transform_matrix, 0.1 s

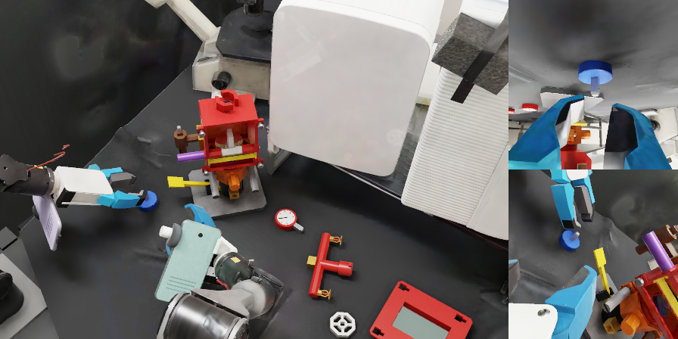R 297 8 93, 33 86 -38, 73 3 69, 76. L 338 165 64, 67 -33 -66, 43 90 -1, 31. Camera -191 -482 1119, 53 34 -78, 54 -84 0
right matrix: -0.603 0.728 0.327 0.297 0.501 0.026 0.865 0.008 0.621 0.685 -0.381 0.093; gripper: 0.076
left matrix: -0.601 0.433 0.672 0.338 0.284 0.901 -0.327 0.165 -0.747 -0.006 -0.665 0.064; gripper: 0.031

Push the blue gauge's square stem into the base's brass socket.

right matrix: -0.604 0.727 0.328 0.297 0.501 0.026 0.865 0.008 0.620 0.686 -0.380 0.093
left matrix: -0.644 0.318 0.696 0.341 0.214 0.948 -0.236 0.167 -0.735 -0.003 -0.678 0.061
